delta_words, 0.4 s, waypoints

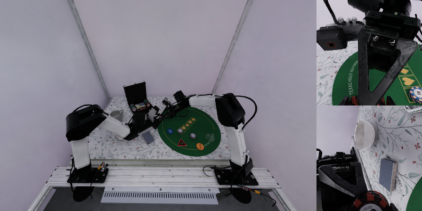R 27 516 494, -88 39 -27, 31 90 31, 40. L 12 509 483, 75 12 65, 64 7 -76, 40. Camera 651, -1 64 77, 100 1 0

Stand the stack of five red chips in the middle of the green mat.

R tipaway 0 close 13 L away 1 tipaway 1 close 10
